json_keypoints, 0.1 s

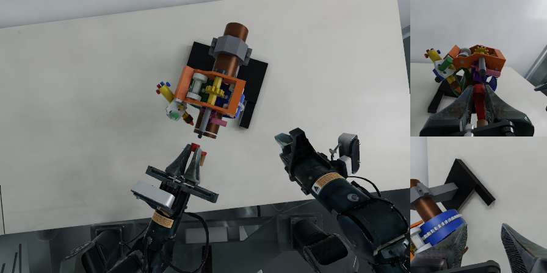R 273 -194 212, 48 20 -85, -79 -32 -52, 50. L 274 16 245, 90 -40 -15, -34 -89 32, 19. Camera 296 -17 696, 2 1 -100, -5 -100 -1
{"right": {"points": [215.2, -217.8, 314.4, 300.4, -182.4, 230.1, 245.1, -204.9, 193.8]}, "left": {"points": [165.1, 63.8, 264.0, 267.1, -1.1, 251.6, 280.1, 33.1, 239.4]}}

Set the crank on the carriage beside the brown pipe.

{"right": {"points": [215.1, -217.9, 314.3, 300.4, -182.4, 230.1, 245.0, -205.0, 193.6]}, "left": {"points": [169.6, 59.8, 272.6, 274.9, 2.5, 261.0, 281.8, 20.1, 254.4]}}
